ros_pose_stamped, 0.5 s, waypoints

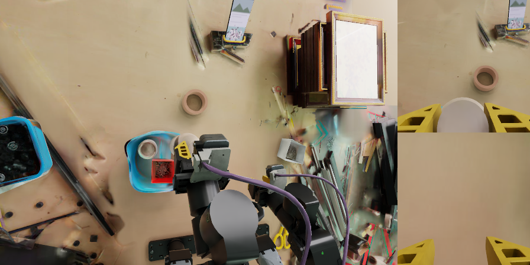R 271 -123 155, 40 2 -91, 7 -100 1, 38. L 411 139 347, 77 2 -64, 1 -100 -2, 31. Camera 442 216 723, -1 -23 -97, -2 -97 23
right_pose: {position: {x: 0.2711, y: -0.1229, z: 0.1547}, orientation: {x: -0.978, y: -0.036, z: -0.207, w: 0.003}}
right_gripper: {position: 0.0385}
left_pose: {position: {x: 0.4114, y: 0.1387, z: 0.3475}, orientation: {x: -0.906, y: 0.000, z: -0.422, w: 0.011}}
left_gripper: {position: 0.0308}

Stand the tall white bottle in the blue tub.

right_pose: {position: {x: 0.2704, y: -0.1228, z: 0.1547}, orientation: {x: -0.978, y: -0.036, z: -0.206, w: 0.002}}
right_gripper: {position: 0.0374}
left_pose: {position: {x: 0.3959, y: 0.1611, z: 0.3655}, orientation: {x: -0.885, y: -0.020, z: -0.465, w: 0.014}}
left_gripper: {position: 0.0000}
